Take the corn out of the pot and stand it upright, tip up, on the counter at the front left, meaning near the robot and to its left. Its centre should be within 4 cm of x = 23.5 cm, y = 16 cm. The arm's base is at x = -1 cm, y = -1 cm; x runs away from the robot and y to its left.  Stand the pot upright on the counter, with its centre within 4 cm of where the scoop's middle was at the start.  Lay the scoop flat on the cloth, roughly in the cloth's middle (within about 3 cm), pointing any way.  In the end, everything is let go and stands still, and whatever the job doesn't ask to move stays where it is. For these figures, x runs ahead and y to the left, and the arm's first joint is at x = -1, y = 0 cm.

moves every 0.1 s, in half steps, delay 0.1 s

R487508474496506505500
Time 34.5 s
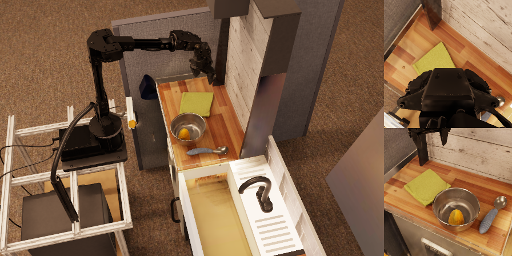C550 R515724488518597515423504564049

R480508448492514506500
R467522424490518512500
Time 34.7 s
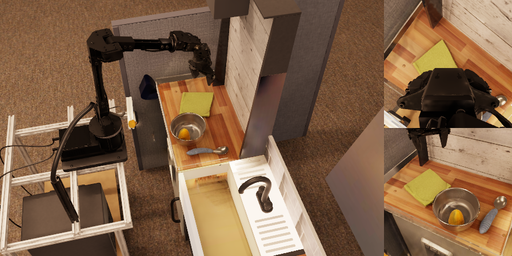C550 R513726487515598514423503564049

R462522404490522512500
R460530398487522513500
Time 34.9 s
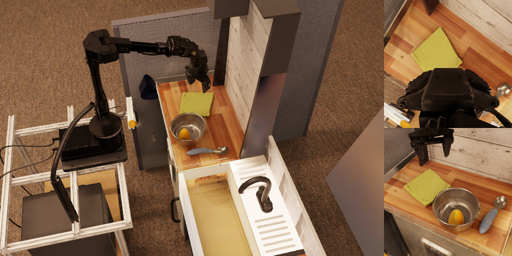C550 R509729479511599511428500569049

R461534402488522511500
R462546407490522512500
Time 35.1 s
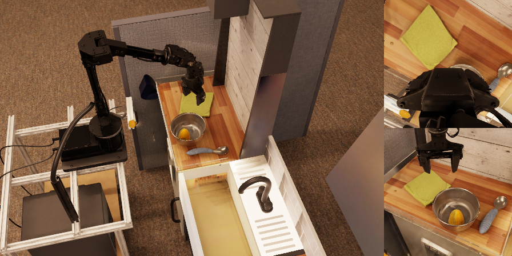C550 R504733468504600505434499575049

R461556409487522516500
R475552436490514510500
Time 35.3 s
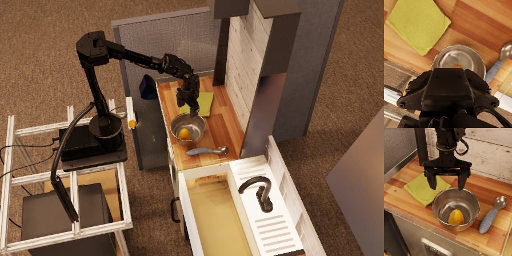C550 R499739459498600501440498580049

R489544463496508502500
R495524483
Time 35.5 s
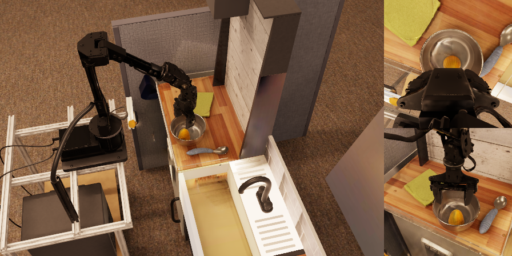C550 R498742456497600500442498581049

R500506490
R505498494
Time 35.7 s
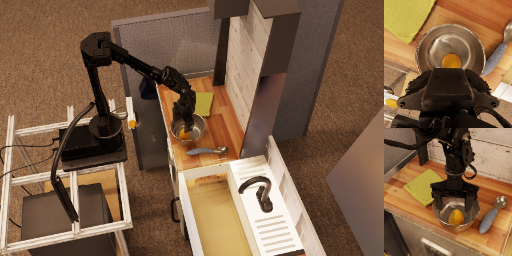C550 R497745455495600500443497582049

R505496494
R507496495
R507496495
R504498495
R504498495
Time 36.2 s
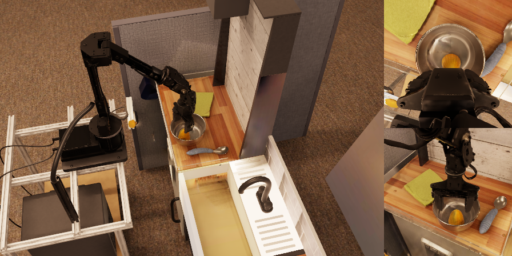C550 R497745455496600500443498582049

R504498498
hold
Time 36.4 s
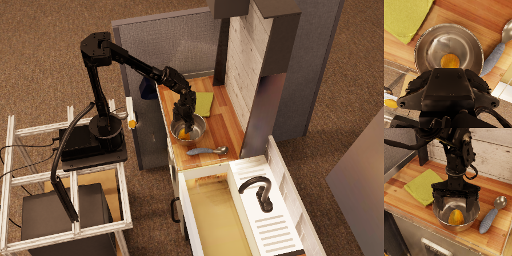C550 R497745454496600500443498582049

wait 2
R503526500
R503552500
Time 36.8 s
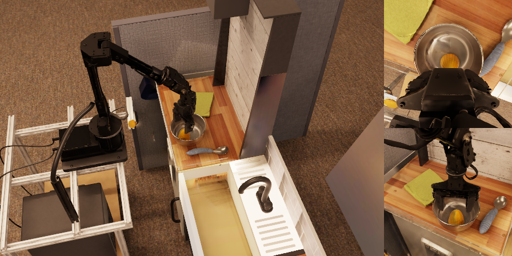C550 R498745454497600500443499582049

R497558500
R493550502
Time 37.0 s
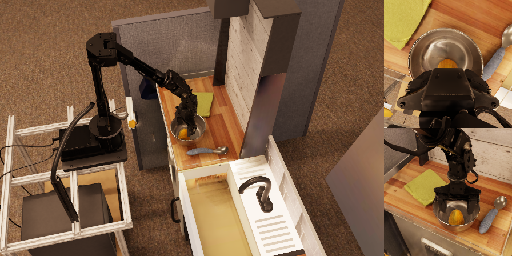C550 R499750454499600500443500582049

R494528501
R494512501
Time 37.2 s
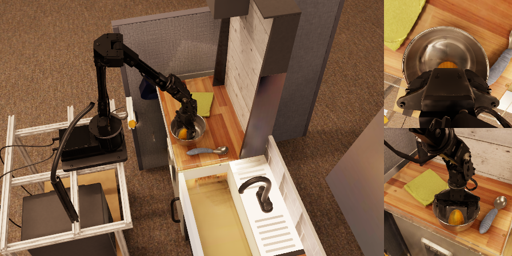C550 R499754454498600499443499582049

R499502502502500501469
R497502503502500501469
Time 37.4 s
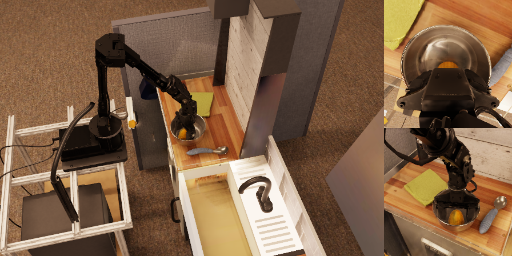C550 R498755454497600499443499582043

R499502502502500501481
R497502500502500501489
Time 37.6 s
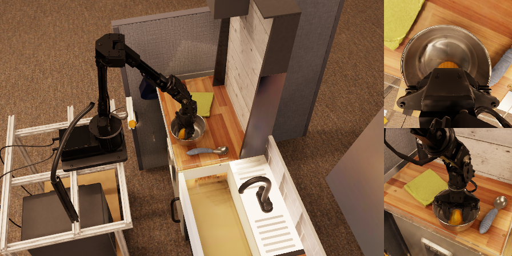C550 R498755454497600499443499582029

R499502502500502500490
R500502500500502500490
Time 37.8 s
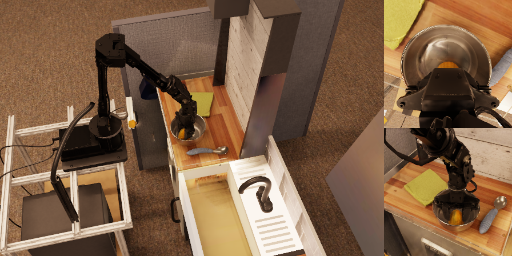C550 R498755454497600499442499582029

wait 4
R503466500
R506432499500500497490
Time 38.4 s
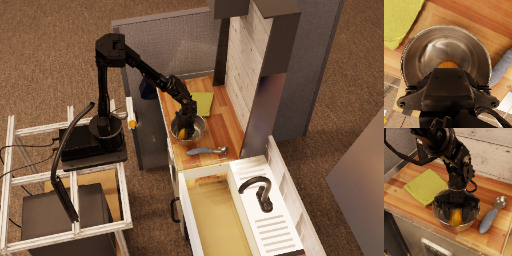C550 R498755454496600499442498582029

R502406520
R503392541501504493490
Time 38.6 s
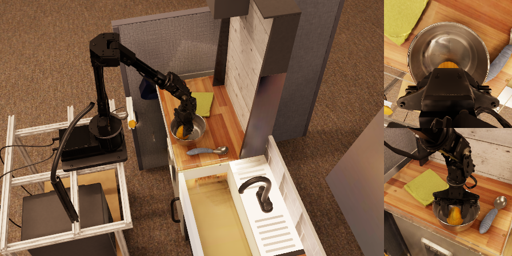C550 R497749454495600499443498582029

R488426581501510496490
R479460612501512496490
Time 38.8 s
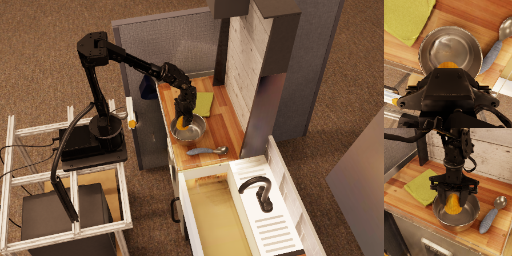C550 R497738460498600500451499587029

R470498625501508498490
R471520624501508498490
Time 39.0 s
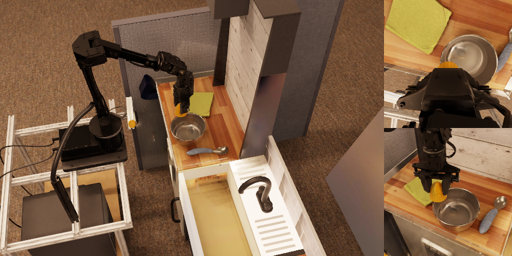C550 R495737469498600499455500589029

R470538620502508501490
R469546617500508503490
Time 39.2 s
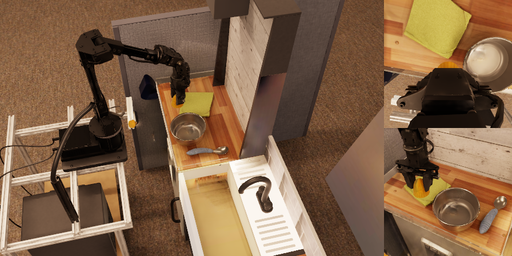C550 R492740480497600499459500591029

R473556599499506502490
R475566588500506500490
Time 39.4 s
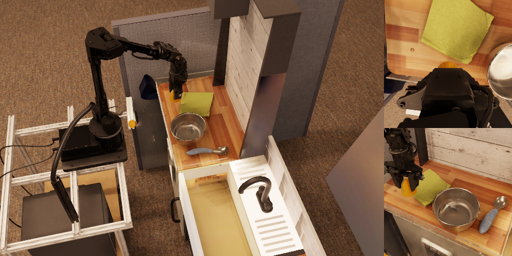C550 R490745490497600498463501593029

R479562545
R484550513497496503490
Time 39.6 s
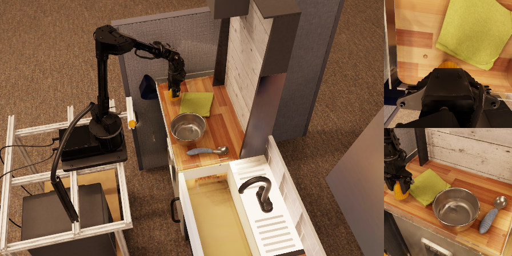C550 R488751497498600498466501594029

R492526501
R493508502
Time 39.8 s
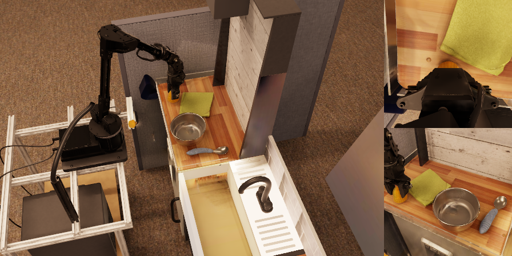C550 R488755498498600498465501594029

R495500503502500501518
R496502502502500501518
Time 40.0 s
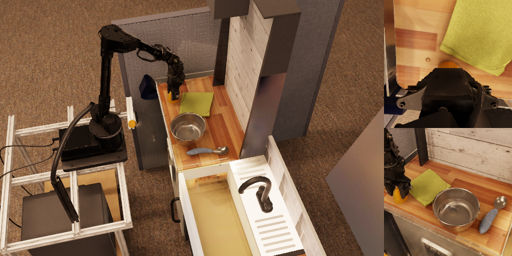C550 R488755498498600498465501594031

R495500503500500500512
R495500503
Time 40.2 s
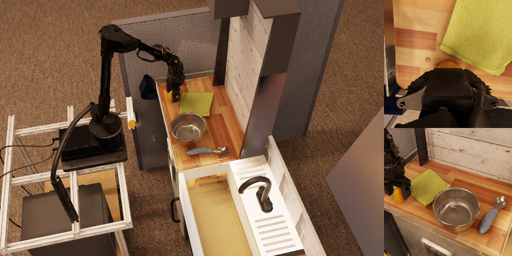C550 R488756498498600498466501594045

hold
hold
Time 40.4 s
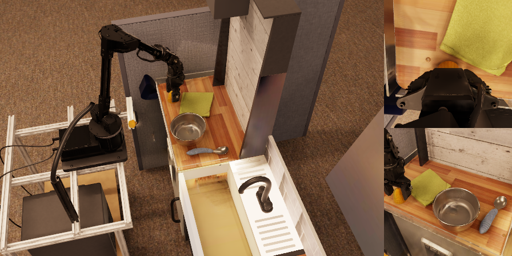C550 R488756498498600498465501594045

hold
hold
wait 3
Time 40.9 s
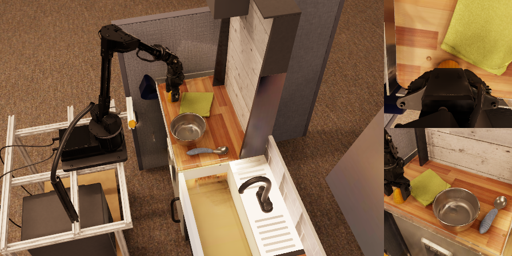C550 R487756498498600498465501594045

R506460502
R507420503501500498500
R520396478503504500500
